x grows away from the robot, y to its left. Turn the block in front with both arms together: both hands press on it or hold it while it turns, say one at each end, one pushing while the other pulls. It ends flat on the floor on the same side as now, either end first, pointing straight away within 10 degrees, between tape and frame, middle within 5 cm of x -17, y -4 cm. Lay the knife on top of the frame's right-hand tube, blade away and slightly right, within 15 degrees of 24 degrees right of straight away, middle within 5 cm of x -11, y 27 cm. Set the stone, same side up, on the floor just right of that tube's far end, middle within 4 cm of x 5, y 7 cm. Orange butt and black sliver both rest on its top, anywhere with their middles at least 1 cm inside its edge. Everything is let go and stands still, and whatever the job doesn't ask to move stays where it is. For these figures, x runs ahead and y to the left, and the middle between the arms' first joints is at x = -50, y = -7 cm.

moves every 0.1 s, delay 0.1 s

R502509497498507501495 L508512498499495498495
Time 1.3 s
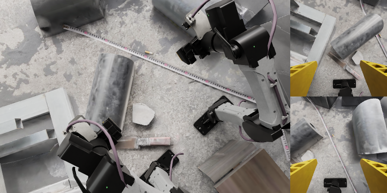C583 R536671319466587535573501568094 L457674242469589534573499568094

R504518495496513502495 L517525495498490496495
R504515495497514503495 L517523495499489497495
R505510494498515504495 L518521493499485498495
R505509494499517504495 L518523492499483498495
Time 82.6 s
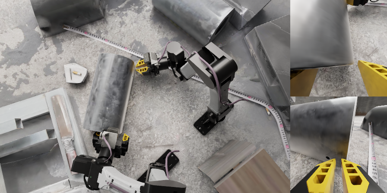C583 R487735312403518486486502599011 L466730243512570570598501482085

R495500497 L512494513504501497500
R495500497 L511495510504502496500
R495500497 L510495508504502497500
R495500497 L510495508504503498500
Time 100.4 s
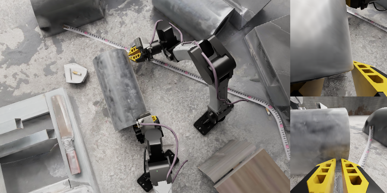C583 R480730324406519472472502596010 L497730256475568569594498535049

R485466472504484510500 L544452528517519490490
R485467472504485510500 L544451528517519490490
R485468473504485510500 L545451529516520490490
R485469473503485509500 L545451529516520490490
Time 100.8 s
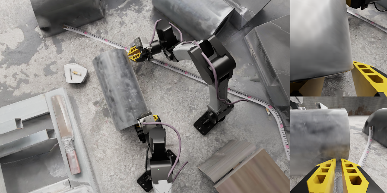C583 R479730324406519472472501596010 L499730257473568568593499537049

R485470472503485509500 L545451529516520489490
R485469471504484510500 L545450529517520489490
R486468469504482511500 L545450529517520489490
R500500500500500500500 L500500500500500500490
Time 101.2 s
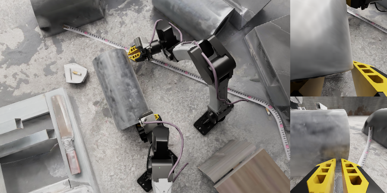C583 R479730324406519472472501596010 L499730257472568568592499539049

L500500500
R499499498 L497500498
R499499498 L499500498
R499499498
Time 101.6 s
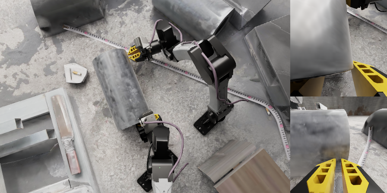C583 R479730324406519473472501596010 L500730257473568568592499538049

R499499498
R499499498
R499499498
R496493493501496502500 L508492504503504497490
R492487488502493504500 L517485510506509494490
R490482484502491505500 L524478514508512492490
R488478480503489507500 L530471517510515490490
R486474477504487508500 L535465519512518488490
R485471474504486508500 L541460521514520486490
R484468471504483510500 L542456524515518486490
R484466468504479511500 L543451527516516486490
R483466468504479511500 L544451528516515486490
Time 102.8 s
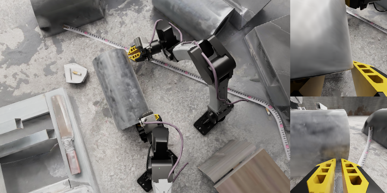C583 R479730324406519472472502596010 L500730257473568568592499538049

R483467469504480512500 L544451529515514487490
R484467469504480512500 L543452529515515487490
R484468469503480511500 L543452529515515487490
R484468470503481511500 L542452529516515488490
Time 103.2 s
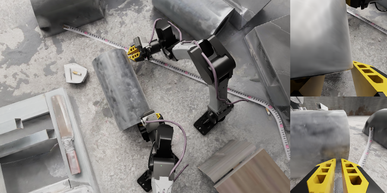C583 R479729325406519471470501596010 L501730258470568567591499542049

R483469470502481511500 L542452529515515488490
R483470470502482510500 L543452530515515488490
R483470471502482510500 L543452530515515488490
R483470471502483510500 L543452530515515488490
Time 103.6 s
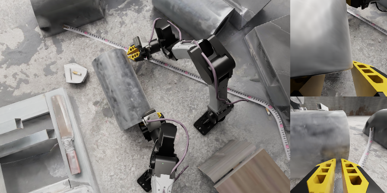C583 R478729325406519470470501595010 L502730258468568566590499544049

R483471471502483510500 L542452530515515488490
R483471470502482510500 L542452531515515487490
R484471469502481510500 L543452531515515487490
R484471469503481510500 L543452531516515487490
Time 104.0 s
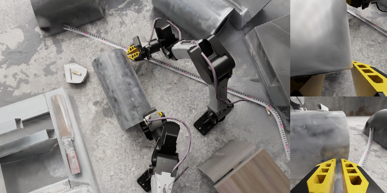C583 R478729325406519470470501595010 L503730259467568565589500546049

R484471469503481510500 L543452532516514487490
R484471469503481511500 L543452532515514487490
R484471469503481511500 L543452532515514487490
R484472468502481511500 L543452532515514487490
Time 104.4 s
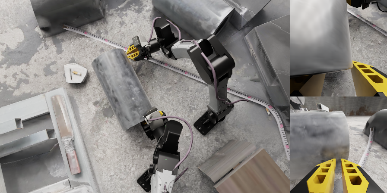C583 R478729325407519470469501595010 L504730260465568564588500548049

R484472468502481510500 L543452532516514487490
R484472468502481510500 L544452533516514487490
R484472468502481510500 L544452533516513487490
R484472468502481510500 L544452533515513487490
